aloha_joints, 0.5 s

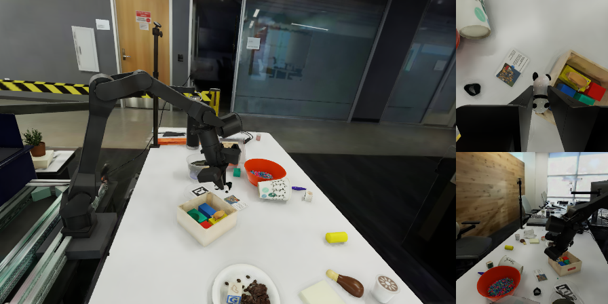R joints 20 106 78 -45 15 42, 392 100 102, 34 -15 -93, -40 -92 0, 16. Camera 276 -506 499, 18 89 -41, 98 -15 11
[0.356, 1.858, 1.355, -0.787, 0.258, 0.730, 0.19]

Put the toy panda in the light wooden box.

[0.322, 1.706, 1.131, -0.753, 0.325, 0.919, 0.13]
